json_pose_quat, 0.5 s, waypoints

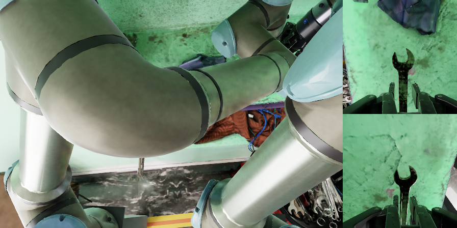R 558 -313 99, -5 34 -94, -99 -13 0, 21. L 550 -259 91, 13 -21 -97, 98 15 10, 30. Camera 73 1 759, 38 3 -93, 4 -100 -1
{"right": {"position": [0.558, -0.313, 0.099], "rotation": [0.113, -0.742, 0.648, 0.132], "gripper": 0.021}, "left": {"position": [0.550, -0.259, 0.091], "rotation": [0.118, 0.651, 0.749, -0.038], "gripper": 0.030}}

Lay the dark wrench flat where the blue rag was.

{"right": {"position": [0.561, -0.333, 0.095], "rotation": [0.115, -0.737, 0.653, 0.131], "gripper": 0.000}, "left": {"position": [0.538, -0.221, 0.124], "rotation": [0.120, 0.630, 0.766, -0.041], "gripper": 0.050}}
